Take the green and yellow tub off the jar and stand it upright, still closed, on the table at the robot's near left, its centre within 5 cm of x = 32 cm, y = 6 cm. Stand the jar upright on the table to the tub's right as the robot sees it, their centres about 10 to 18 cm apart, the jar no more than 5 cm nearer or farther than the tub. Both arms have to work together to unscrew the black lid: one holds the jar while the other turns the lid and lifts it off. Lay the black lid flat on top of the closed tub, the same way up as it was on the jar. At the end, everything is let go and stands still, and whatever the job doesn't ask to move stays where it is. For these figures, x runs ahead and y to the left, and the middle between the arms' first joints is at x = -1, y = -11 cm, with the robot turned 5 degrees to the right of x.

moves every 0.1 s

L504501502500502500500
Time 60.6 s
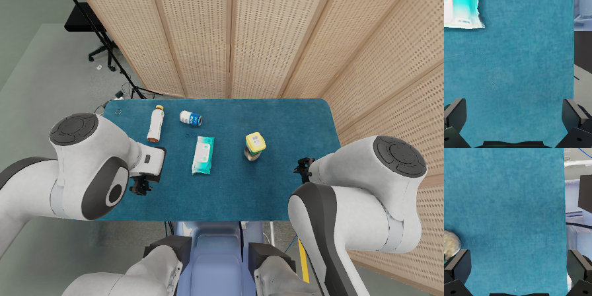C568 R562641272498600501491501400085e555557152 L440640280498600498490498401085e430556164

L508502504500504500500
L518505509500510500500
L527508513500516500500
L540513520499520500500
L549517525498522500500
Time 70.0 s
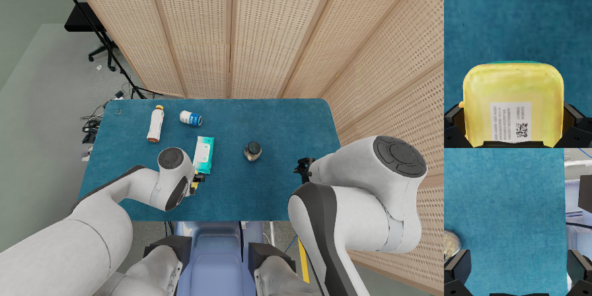C568 R562641272498600501491501400085e555557152 L460692283497600500400497503070e437549205

L468520481501508497490
L477523487501506498490
L486522494501504498490
L491521499500503499490
L494518503
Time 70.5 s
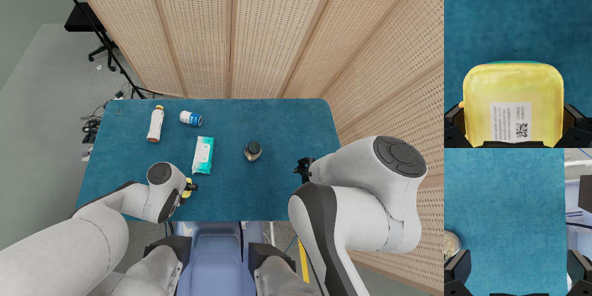C568 R562641272498600501491501400085e555557152 L454700277499600502400499507070e436549207

L495515505
L495512506
L495510507
L495506508
L495504508
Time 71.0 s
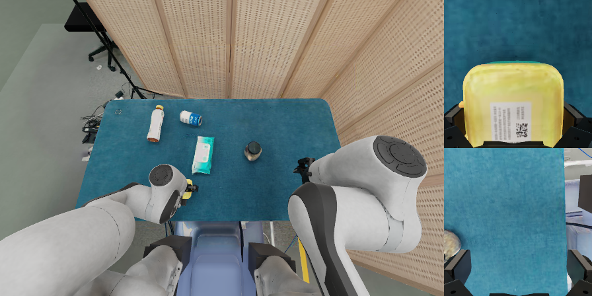C568 R562641272498600501491501400085e555557152 L453704276499600501400499507070e437550213

L495501509
L495500509
L495500509
L495500509
L496500508
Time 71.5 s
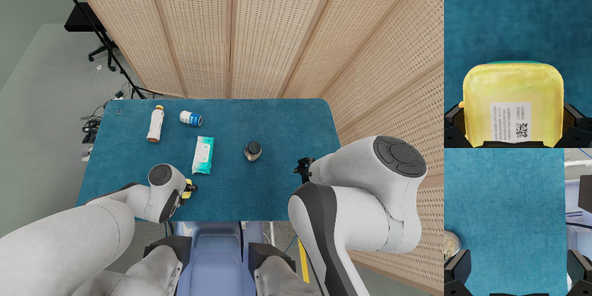C568 R562641272498600501491501400085e555557152 L452704277499600501400499508070e437550214

L498500507
L501500504
L503501501
L503500498
L502500497
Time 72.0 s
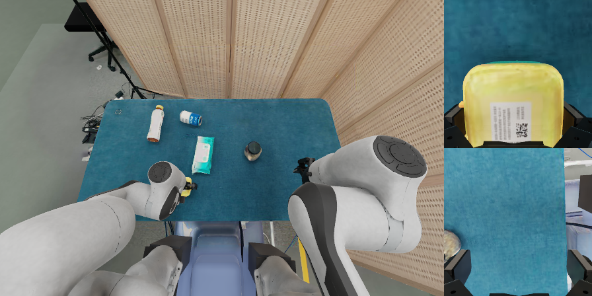C568 R562641272498600501491501400085e555557152 L452704279499600501400499510070e437550215

L500499498
L500499498
L499499498
hold
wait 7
L500499499500499500515
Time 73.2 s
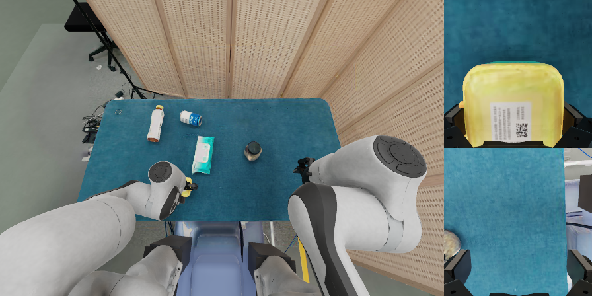C568 R562641272498600501491501400085e555557152 L452704279499600501400499510070e437550215

L501499500500499500515
L502499500500499500515
L503499501500499499510
L504499502
L504498503
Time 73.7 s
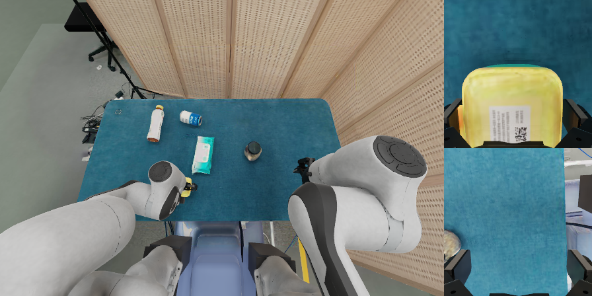C568 R562641272498600501491501400085e555557152 L452705278499600499400499509084e437550214

L504494503
L504489503
L504476504
L504464505
L506447505
L507435505503501499500
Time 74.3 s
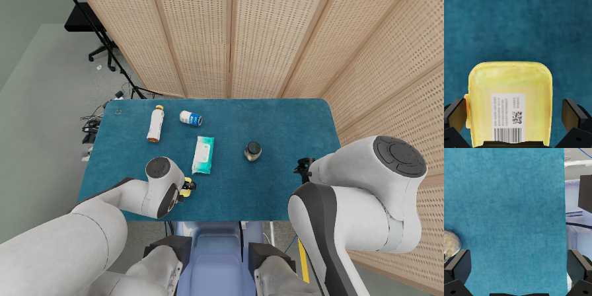C568 R562641272498600501491501400085e555557152 L451697278497600497400498508084e436549206

L528438515504501498500
L549447525504501498500
L572467534503500497500
L587486540501499497500
L595500544499496497500
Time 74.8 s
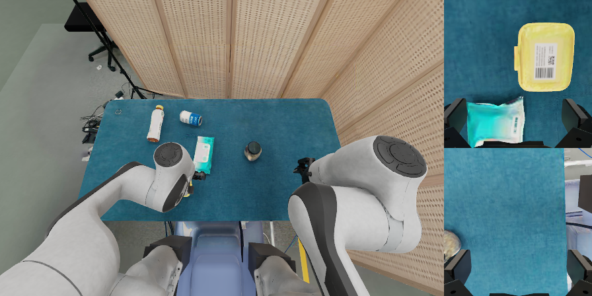C568 R562641272498600501491501400085e555557152 L466678287496600504400496508084e436549196

L597510548497494497500
L596515551496493497500
L594516553496493498500
L592515554497493498500
L592514554498492499500
